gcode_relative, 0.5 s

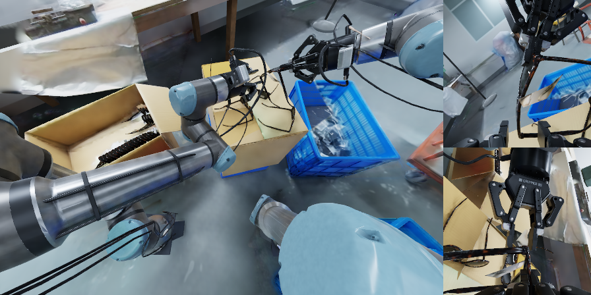R 515 -206 821, 38 77 -52, 49 31 81, 5. L 524 -122 777, 63 -74 -25, -69 -39 -61, 35. Camera 69 -3 1108, 45 1 -89, 1 -100 0

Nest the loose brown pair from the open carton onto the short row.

T1 G91 G1 X0.0 Y0.0 Z0.0 A0.0 B0.0 C0.0 S0.1
T2 G91 G1 X-2.3 Y19.5 Z-7.0 A3.4 B0.8 C-1.5 S33.8
